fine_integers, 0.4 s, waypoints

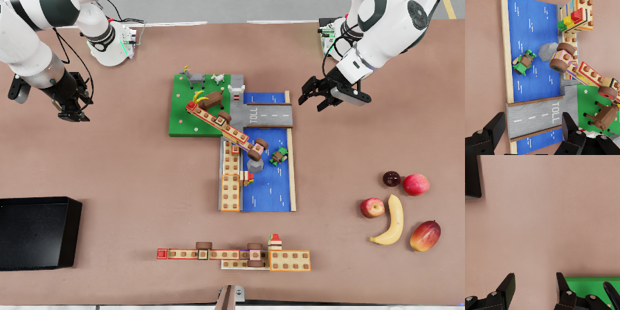R 462 -404 332, 0 0 -100, -100 2 0, 53. L 410 269 258, 12 -45 -88, -8 -89 45, 72. Camera 855 34 1047, -33 -1 -94, 0 100 -2
46153,-40365,33228,-22018,22364,35,5268,40999,26946,25802,26659,-610,1896,7166

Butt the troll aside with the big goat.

done
